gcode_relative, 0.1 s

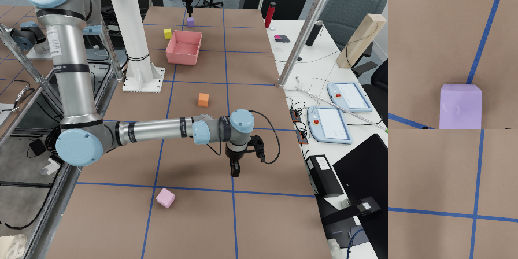R 558 -756 201, 4 -3 -100, 9 -100 3, 87. L 268 793 101, 0 0 -100, 32 -95 0, 88. Camera 417 -1133 997, -3 57 -82, 100 5 0

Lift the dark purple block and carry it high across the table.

T2 G91 G1 X4.1 Y1.6 Z-6.2
